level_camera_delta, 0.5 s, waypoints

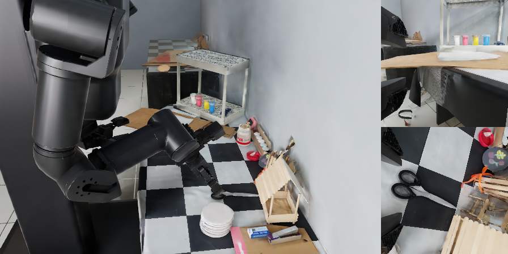R 81 651 811, 50 84 20, 37 0 -93, 77. L -300 681 1273, 59 19 79, -12 98 -15, 53. Camera 700, 0 47 88, 100 1 0

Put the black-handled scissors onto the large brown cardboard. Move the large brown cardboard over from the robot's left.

R500505509500500500501 L503514506502500499499
